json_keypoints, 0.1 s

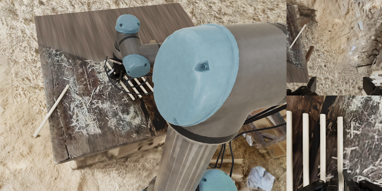R 531 -222 17, 0 0 -100, -26 97 0, 11. L 374 354 440, 49 -2 -87, 0 100 -2, 87. Camera 74 4 763, 40 -34 -85, -37 -91 19
{"right": {"points": [530.8, -222.3, 137.2, 534.9, -237.3, 17.2, 527.0, -207.7, 17.1]}, "left": {"points": [315.7, 356.3, 544.7, 374.3, 407.6, 438.9, 374.2, 300.5, 441.1]}}

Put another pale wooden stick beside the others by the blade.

{"right": {"points": [530.0, -222.1, 136.0, 535.2, -241.9, 16.1, 524.7, -202.5, 16.0]}}
